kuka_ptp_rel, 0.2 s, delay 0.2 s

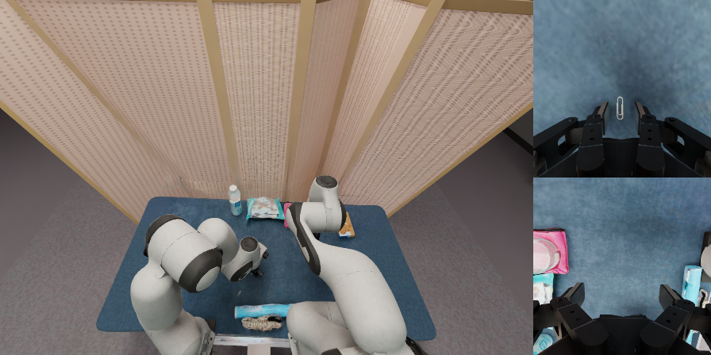R joints -1 -40 1 -153 0 113 45, 336 -253 324, 1 -1 -100, -100 -1 -1, 85. L joints -40 12 -2 -161 2 174 -51, 266 6 19, 0 0 -100, -61 -79 0, 30. Camera -119 -44 1171, 67 -2 -74, -1 -100 2

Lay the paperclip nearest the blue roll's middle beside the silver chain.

L: PTP_REL {A1 0.17, A2 -0.87, A3 0.07, A4 -0.16, A5 -0.17, A6 -0.72, A7 0.27}
L: GRIP(0.0)
